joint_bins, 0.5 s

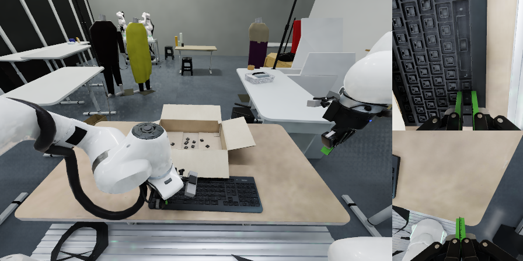R joints -1 -44 -9 -148 -6 104 -24, 314 -474 214, 0 0 -100, 34 -94 0, 0. L joints -37 -14 -19 -156 -2 144 41, 234 88 24, 5 -1 -100, -100 3 -5, 14. Camera -53 -23 574, 79 -1 -61, 0 -100 2

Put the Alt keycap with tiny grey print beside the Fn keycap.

128 128 128 128 128 128 128 1 127 125 129 129 127 123 128 85
